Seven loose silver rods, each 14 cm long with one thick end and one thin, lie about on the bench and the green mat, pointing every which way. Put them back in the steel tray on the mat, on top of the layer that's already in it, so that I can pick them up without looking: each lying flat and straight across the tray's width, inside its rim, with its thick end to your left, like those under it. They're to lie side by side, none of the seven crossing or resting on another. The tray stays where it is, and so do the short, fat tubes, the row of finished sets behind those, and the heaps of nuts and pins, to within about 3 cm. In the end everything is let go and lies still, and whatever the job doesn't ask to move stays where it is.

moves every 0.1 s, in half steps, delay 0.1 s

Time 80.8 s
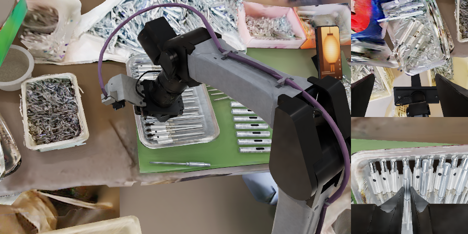C560 R521668337476597495484501599009 L407605314497589546600500507087

hold
R502498502500500500515
R502498500500500500515
R502500500500500500513
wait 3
R502484500504500503500
R502470500507500505500
R509436491515502510500
R519404482520504513500
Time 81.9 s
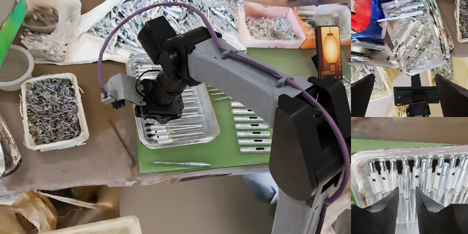C560 R521667337476597496483500599023 L407605314497589546600500507087

R547402448521512511500
R573422421517520506500
R599472396510526499500
R607502395510532497500
R590534417509530495500
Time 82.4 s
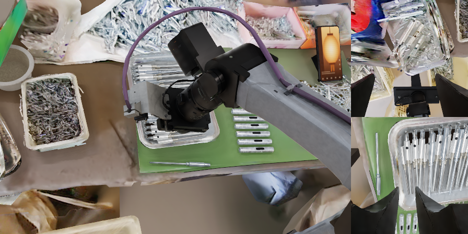C560 R533654321470595508490489599023 L407605314497589546600500507087

R570552443507526495500
R544556472503520494500
R532552484501514494500
R521528497503512496500
R519514496503510496500
